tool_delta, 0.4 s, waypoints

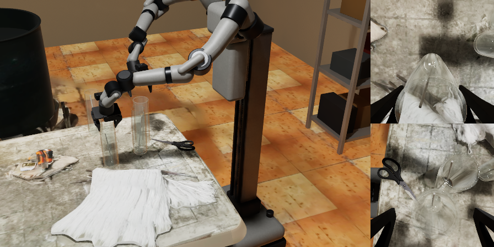R -192 865 1780, 25 84 -49, -89 -1 -46, 89. L -314 931 1598, -10 96 26, 92 -1 39, 63. Base. Camera 1120, 0 50 87, 100 0 0

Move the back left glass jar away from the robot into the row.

R500500500500500499501 L499499501500500499486 B500500500
